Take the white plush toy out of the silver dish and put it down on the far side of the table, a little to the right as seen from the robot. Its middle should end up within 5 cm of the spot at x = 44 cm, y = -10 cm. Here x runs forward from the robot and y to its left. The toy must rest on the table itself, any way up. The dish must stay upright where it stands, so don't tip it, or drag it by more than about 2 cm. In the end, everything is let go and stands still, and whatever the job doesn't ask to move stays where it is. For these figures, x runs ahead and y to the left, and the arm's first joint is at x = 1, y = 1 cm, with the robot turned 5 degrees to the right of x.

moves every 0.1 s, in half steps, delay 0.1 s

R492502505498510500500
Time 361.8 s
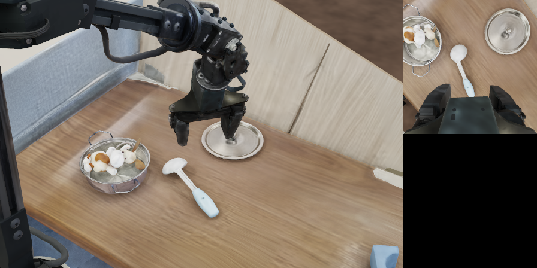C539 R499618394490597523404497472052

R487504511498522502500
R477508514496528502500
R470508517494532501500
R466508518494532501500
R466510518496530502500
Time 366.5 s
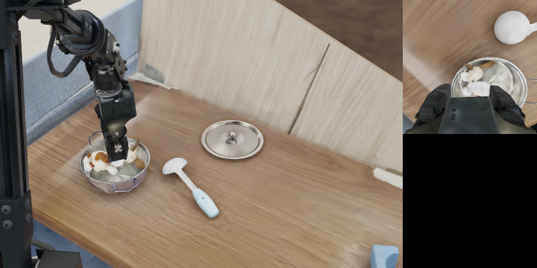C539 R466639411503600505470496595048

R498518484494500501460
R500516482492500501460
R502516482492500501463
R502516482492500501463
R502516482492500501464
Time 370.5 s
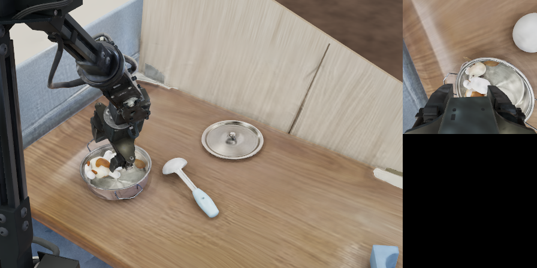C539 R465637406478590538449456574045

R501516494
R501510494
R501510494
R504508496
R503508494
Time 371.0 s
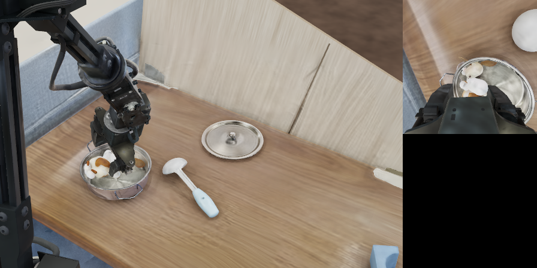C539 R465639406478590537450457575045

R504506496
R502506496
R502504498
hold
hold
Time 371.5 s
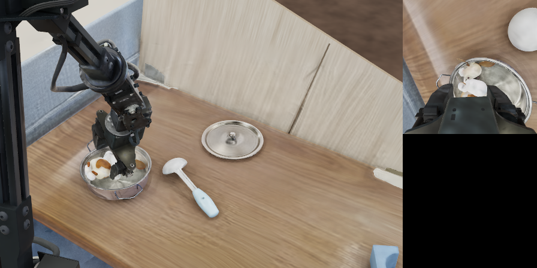C539 R465639405478590536450457576045

hold
R500502498
R502506498
R502508496
R502508496
R502504498
hold
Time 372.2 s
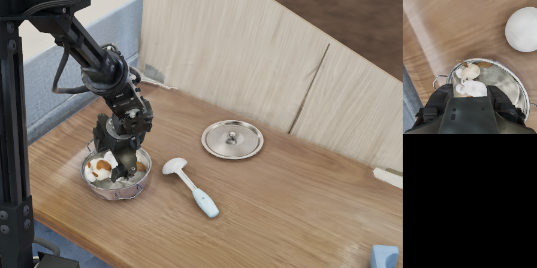C539 R465641405478590536451457576045

hold
hold
R494500505489500491493
R491500509476500484493
R491502509474496481491
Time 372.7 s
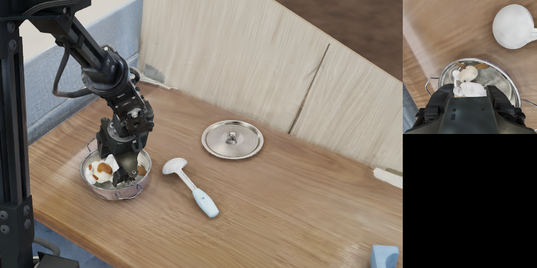C539 R467642403485595528453468582040

R489502511476494482494
R491500509485492489462
R491500507496494496464
R492500505500496500466
R494500505500496500467
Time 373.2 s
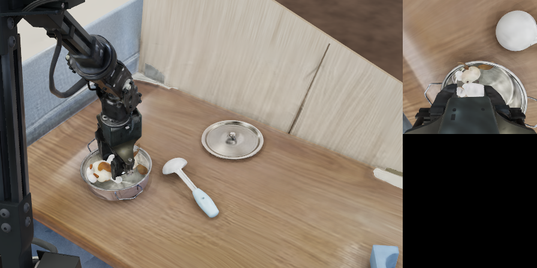C539 R466642405492598518449480584033

R494500503498498500467
R496472502491498495490
R500446500483498490490
R501428506482496486490
R501416512484496484490
R499444510495498490490
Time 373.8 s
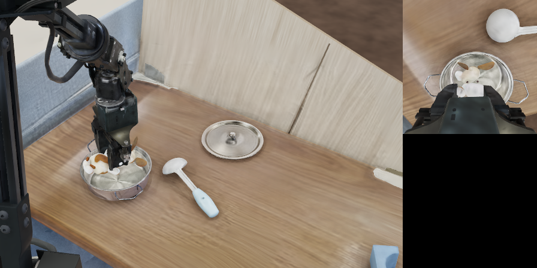C539 R466633402499600498448501585033

R497474510
R501488506
R501490506
R500490504
R500490504
R500492504
R500494502
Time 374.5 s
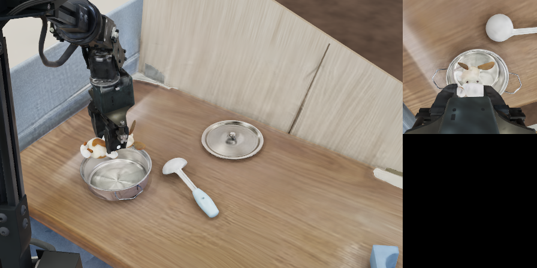C539 R466630404501600500447500585033

R500496502
hold
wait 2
R520496500
R538492498
R558490500
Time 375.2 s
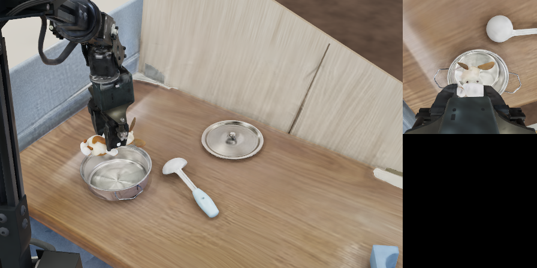C539 R467629404501600500446500584033

R574492498
R580494498
R578496496
R578500494
R578504492
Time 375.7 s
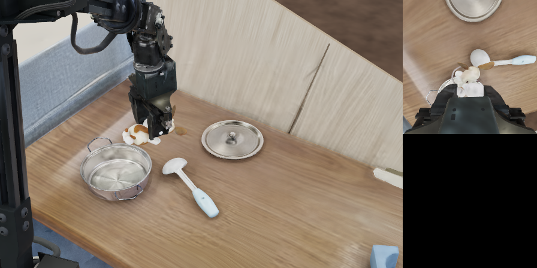C539 R484625405502600503446499584033

R576506492
R578506494
R578508494
R578510492
R578510492
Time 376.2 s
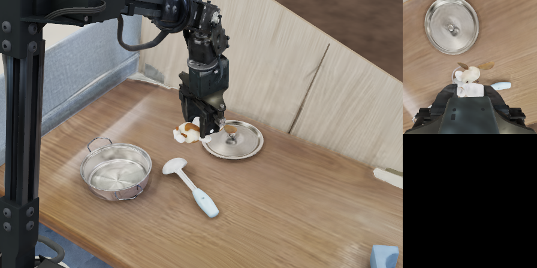C539 R502624405502600502446499584033

R578512492
R574512492
R575514490
R575518490
R575520490
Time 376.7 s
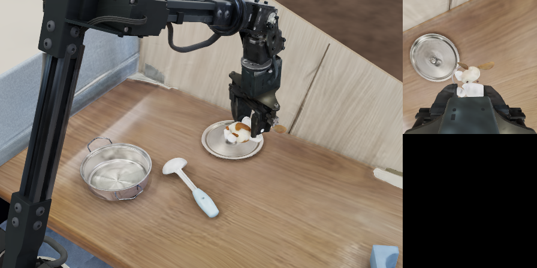C539 R519625405503600502446500584033

R571530491
R569536489
R557552488
R547562489
R529564489
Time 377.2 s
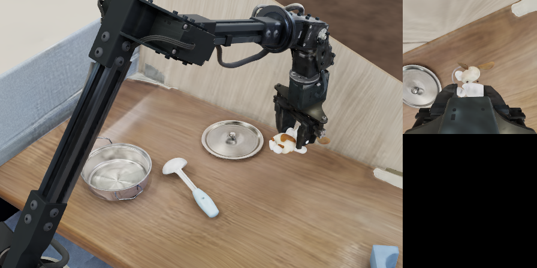C539 R533632405501600501447500585033

R515560490
R509546493
R505536493
R503528494
R503522494
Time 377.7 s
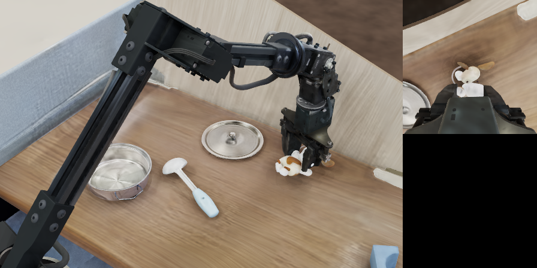C539 R535640405501600501447500585033

R503516492498500500520
R505512491498500500520
R503512492500500500516
R503514492
R503512492
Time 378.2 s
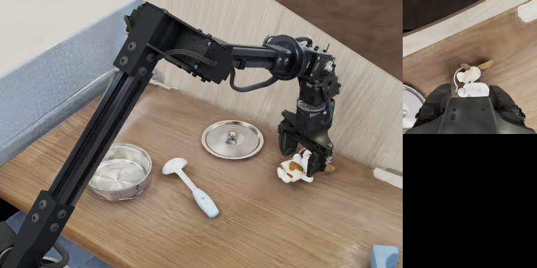C539 R536641405503600501447500585051

R501508494
R502506496
R502484496
R500458498
R496428496
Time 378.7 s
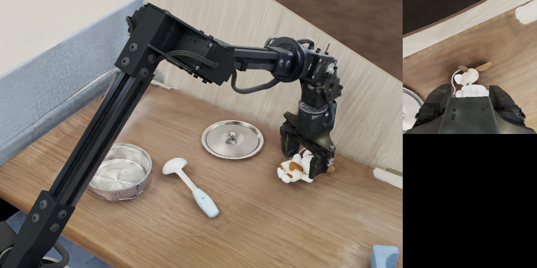C539 R536641404501600500447501585051

R493404493
R487408487
R480428480
R484462486
R491486493
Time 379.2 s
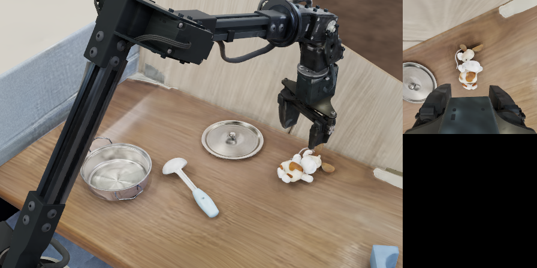C539 R533624401503600502447500585051

R498496496
R496496496
R496494498
R496496498
R498496498
hold
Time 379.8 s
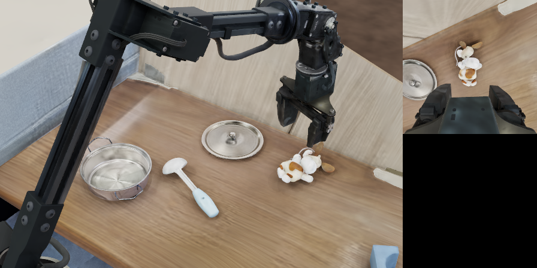C539 R533624401503600501447500585051

hold
hold
hold
hold
hold
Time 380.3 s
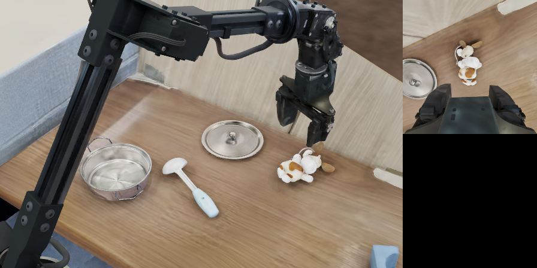C539 R533623401503600501447500585051

hold
hold
hold
hold
hold
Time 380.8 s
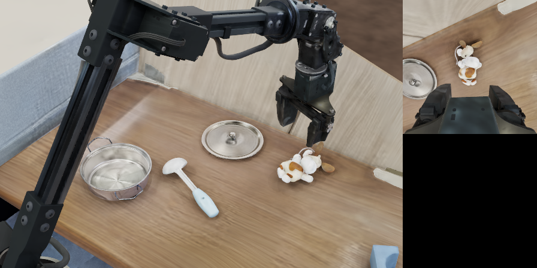C539 R533623401503600501447500585051

hold
hold
hold
hold
hold
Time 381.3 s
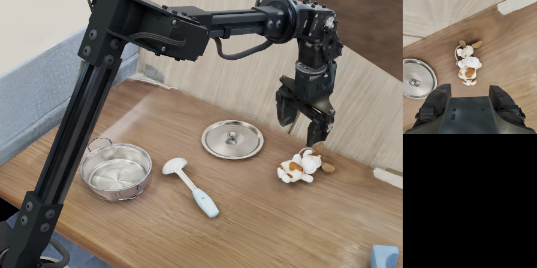C539 R533623401503600501447500585051

done
